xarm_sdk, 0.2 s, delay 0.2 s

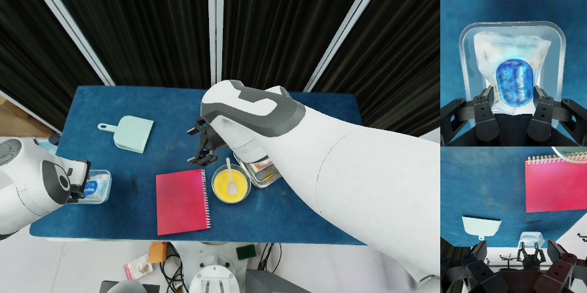R 457 104 176, -9 69 -71, -99 -13 0, 85. L 336 467 32, 0 0 -100, -100 -4 0, 52. Camera 192 13 832, 38 0 -92, 8 -100 3
right.set_servo_cartesian([456.9, 104.4, 175.6, 179.6, 44.4, -82.7])
right.set_gripper_position(848)
left.set_servo_cartesian([335.9, 467.3, 32.0, 179.9, 0.1, -87.5])
left.set_gripper_position(515)

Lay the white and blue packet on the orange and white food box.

right.set_servo_cartesian([457.0, 104.3, 175.7, 179.7, 44.3, -82.7])
right.set_gripper_position(850)
left.set_servo_cartesian([339.4, 442.7, 112.6, 179.8, 0.1, -86.5])
left.set_gripper_position(360)
